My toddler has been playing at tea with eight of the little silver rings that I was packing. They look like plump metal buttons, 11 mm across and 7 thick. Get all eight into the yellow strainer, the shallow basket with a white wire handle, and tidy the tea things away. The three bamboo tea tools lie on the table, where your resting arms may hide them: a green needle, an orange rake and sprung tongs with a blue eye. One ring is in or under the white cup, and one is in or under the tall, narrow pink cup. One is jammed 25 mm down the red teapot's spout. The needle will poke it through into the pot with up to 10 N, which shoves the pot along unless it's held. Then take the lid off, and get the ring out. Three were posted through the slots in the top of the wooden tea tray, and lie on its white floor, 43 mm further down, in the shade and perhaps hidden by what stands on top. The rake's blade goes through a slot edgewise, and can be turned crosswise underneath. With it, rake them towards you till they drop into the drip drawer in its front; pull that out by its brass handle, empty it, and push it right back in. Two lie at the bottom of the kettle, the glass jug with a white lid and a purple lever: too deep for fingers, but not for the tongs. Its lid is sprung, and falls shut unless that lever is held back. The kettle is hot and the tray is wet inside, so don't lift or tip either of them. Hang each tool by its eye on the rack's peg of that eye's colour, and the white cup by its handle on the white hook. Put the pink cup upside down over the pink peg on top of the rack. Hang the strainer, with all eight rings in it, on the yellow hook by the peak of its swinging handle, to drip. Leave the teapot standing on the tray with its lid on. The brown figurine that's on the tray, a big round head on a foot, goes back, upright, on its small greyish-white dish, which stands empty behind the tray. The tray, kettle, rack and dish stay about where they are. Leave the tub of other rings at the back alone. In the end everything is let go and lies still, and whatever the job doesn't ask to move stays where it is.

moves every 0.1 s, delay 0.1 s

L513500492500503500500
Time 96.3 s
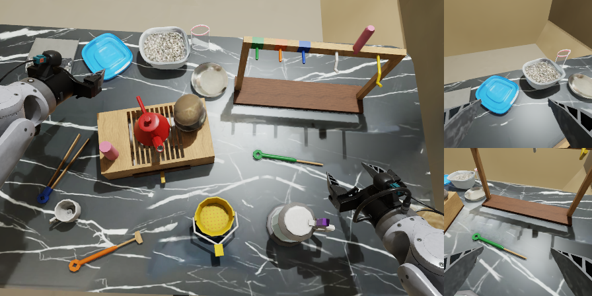C573 R571674293481561577597502522082e607605175 L427671353527558577594500467083e383625230

L526499485500506500500
L533499481500507500500
L520500487500504500500
L521501487500504500500
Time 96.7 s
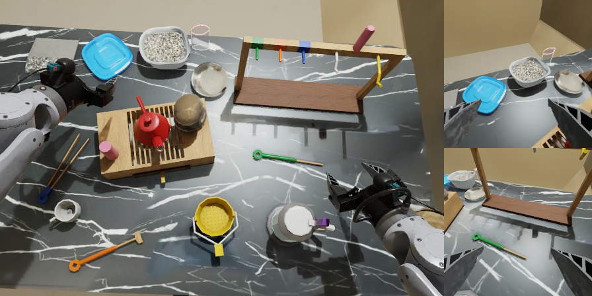C573 R571674293481561577597502522082e607605175 L436670347532558575592500461083e383625229

L526500484500506500500
L534500480500508500500
L520500487500505500500
L521500487500504500500
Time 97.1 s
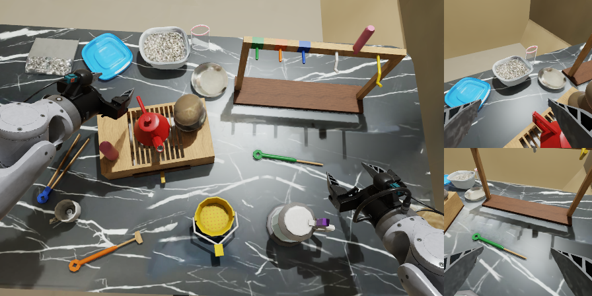C573 R571674293481561577597502522082e607605175 L446670341538558572589500454083e382624228

L527499484500505500500
L534500479500507500500
L521501487500505500500
L522501487500505500500
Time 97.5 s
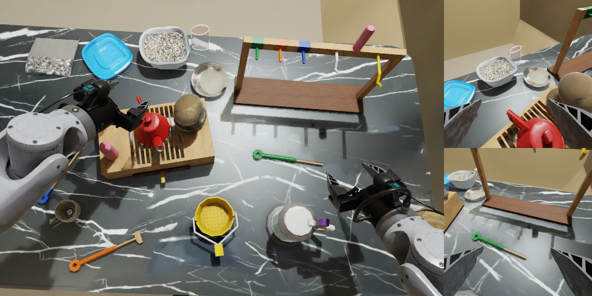C573 R571674293481561577597502522082e607605175 L456670335542558570585500448083e382625227

L528500483500506500500
L533499480500507499500
L522500487500505499500
L517500490500504500500
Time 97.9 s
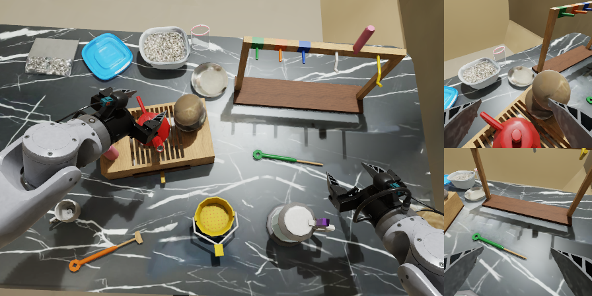C573 R571674293481561577597502522082e607605175 L464669329547557567581500442083e383626227

L517500490500503500500
L518499490500503500500
L514500491500503500500
L511499494500503499500
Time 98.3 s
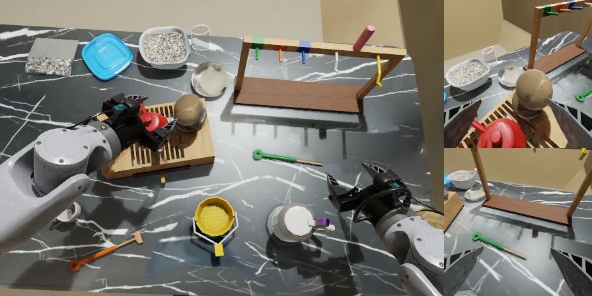C573 R571674293481561577597502522082e607605175 L471670325550558564579501438083e384628228

L509499495
L509499496
L509499495500502500500
L508500495
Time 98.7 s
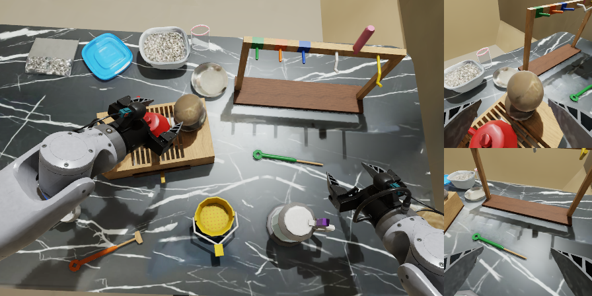C573 R571674293481561577597502522082e607605175 L474669323552557563577500436083e384629228

L508499496
L506499497
L503499498
hold
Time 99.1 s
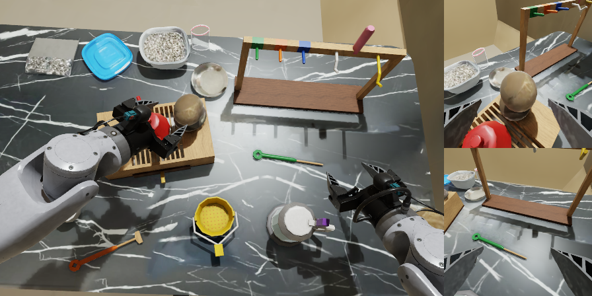C573 R571674293481561577597502522082e607605175 L476669322553558563576500435083e385630228

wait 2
L509508507500501500500
L516516514
L514512511
L511509510
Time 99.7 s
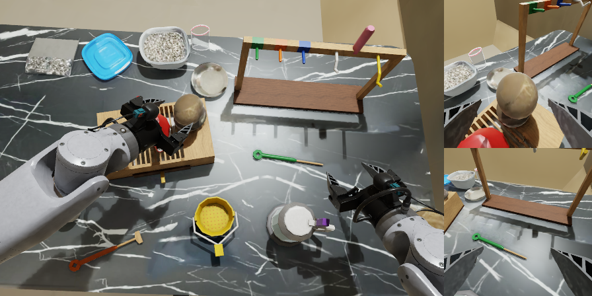C573 R571674293481561577597502522082e607605175 L480673324553558562576500435083e388633231

L510510513
L511511512
L507506507
L505505506
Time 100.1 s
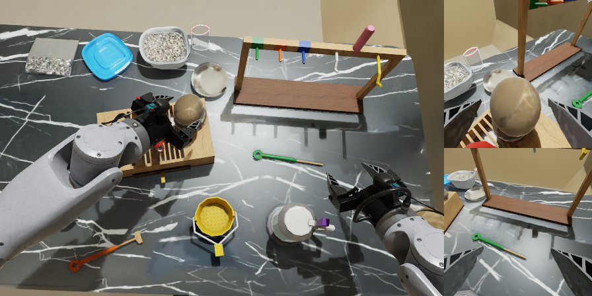C573 R571674293481561577597502522082e607605175 L483676328553557562576500435083e392637234

L505506506
L505506506
L505504506
L504504506
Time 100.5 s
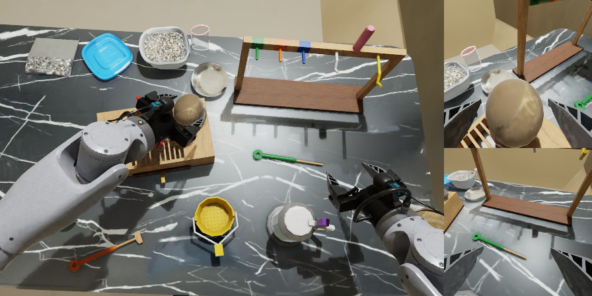C573 R571674293481561577597502522082e607605175 L485679330553558562576500435083e395639236

L505504505
L505504505
L503502504
L501501502500501500478
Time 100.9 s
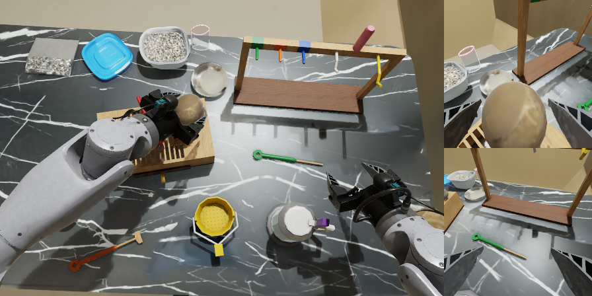C573 R571674293481561577597502522082e607605175 L487680332553558562576500435083e397640238

L501500501500501500478
L500500501500500500488
L500501500500500500495
L500501500500500500495
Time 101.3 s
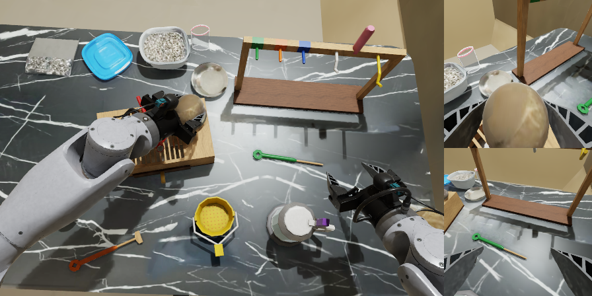C573 R571674293481561577597502522082e607605175 L487680332554558562575500434066e397640238

L500500500500500500495
L500500500500500500505
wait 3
L500485502
L500469504500499500500
L502468512502497499500
L504478516503497499500
L508493523501495499500
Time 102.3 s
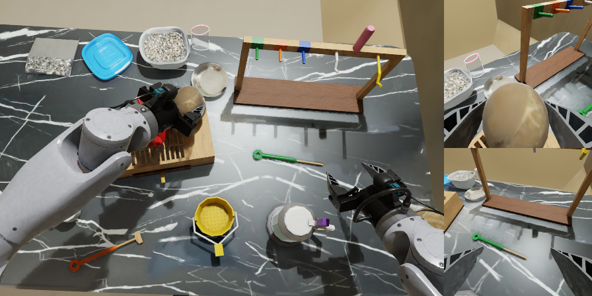C573 R571674293481561577597502522082e607605175 L487673334552558563577500436066e398640241

L508497534501492500500
L510499535501493499500e523504525
L512498535501493499500e523501525
L510499537501492500500
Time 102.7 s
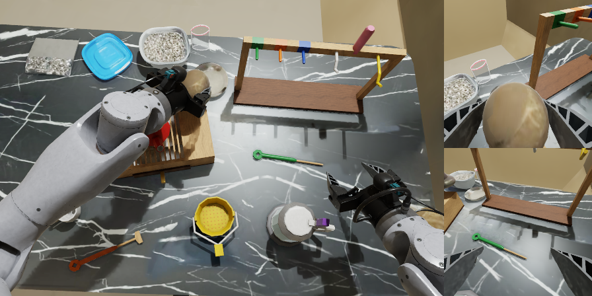C573 R571674293481561577597502522082e607605175 L490673346545558568583500444066e406642248

L512498537501492499500
L508498525500495499500
L508498525501495499500
L509500533501492500500
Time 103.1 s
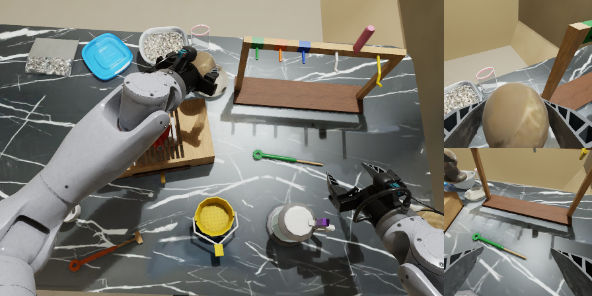C573 R571674293481561577597502522082e607605175 L494674358539558572588500452066e416643255

L511500535501492500500
L511502526501495499500e521493518
L506508518501496499500e514494512
L502520510
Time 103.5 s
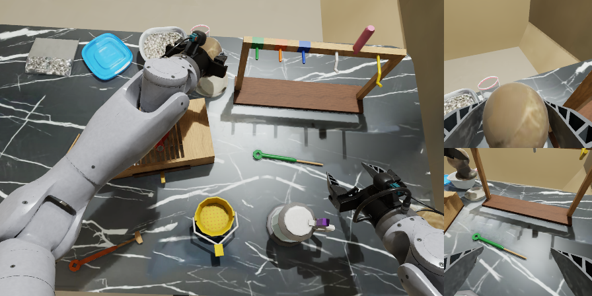C573 R571674293481561577597502522082e607605175 L497676369532558575592500461066e426642261

L502526505
L501523501
L501518500
L502515501
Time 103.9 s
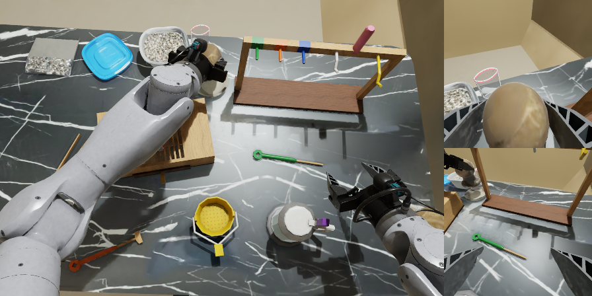C573 R571674293481561577597502522082e607605175 L497685371531558576593500462066e428643261

L502514501
L502511501
L502508501
L502507500
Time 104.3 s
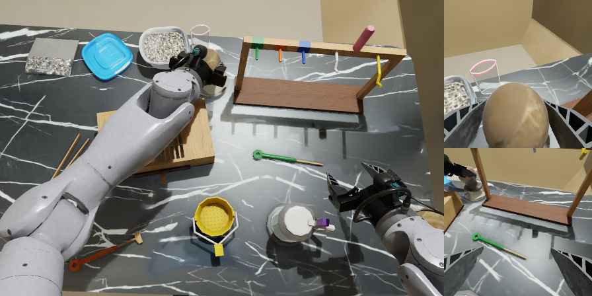C573 R571674293481561577597502522082e607605175 L497692371531558576593500462066e430644261

L502506500
L502504501
L502504501
L502504501
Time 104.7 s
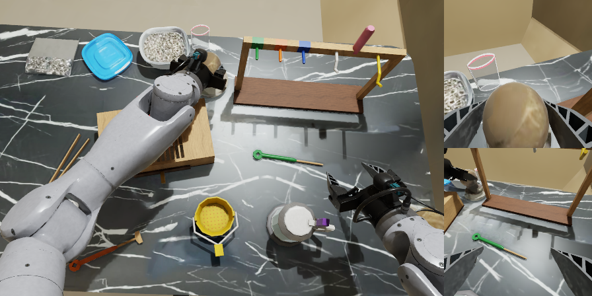C573 R571674293481561577597502522082e607605175 L497695371531558576593500462066e430644261

L502502501
L503499501
L502498501500500500518
L502498501500500500518
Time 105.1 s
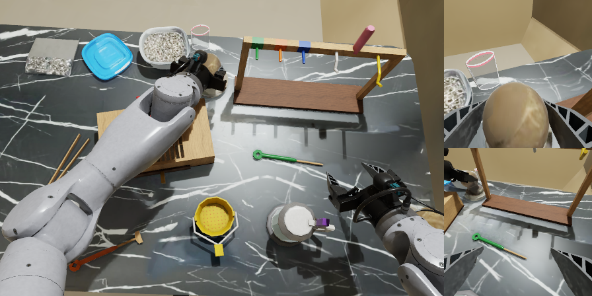C573 R571674293481561577597502522082e607605175 L497696371531558576593500462069e431645261

L501499501500500500511
hold
hold
hold
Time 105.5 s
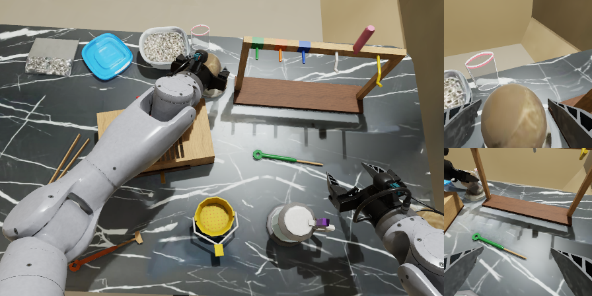C573 R571674293481561577597502522082e607605175 L498696371531558576593500462082e431645261

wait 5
R485497501499496500474 L497489490
R471494503498491499474 L493478480
R463491504498488499486 L491473476
R475493504500492499500 L493484483
